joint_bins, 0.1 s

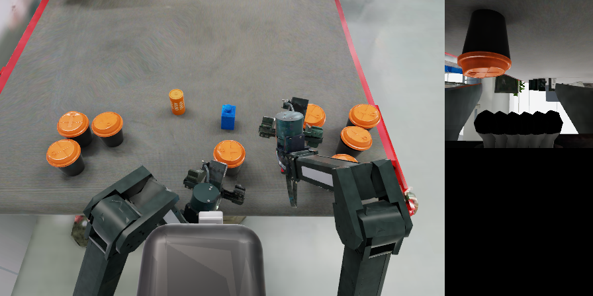R joints 12 115 66 22 24 12, 539 -200 133, 86 -21 -47, 23 97 -1, 87. L joints -43 126 43 62 -20 -5, 405 -6 66, 88 -31 -36, 33 94 1, 87. Camera -17 -1 842, 55 0 -84, 2 -100 2

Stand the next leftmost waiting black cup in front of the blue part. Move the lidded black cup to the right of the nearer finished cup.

128 138 138 129 147 134 254 128 130 129 129 127 128 254
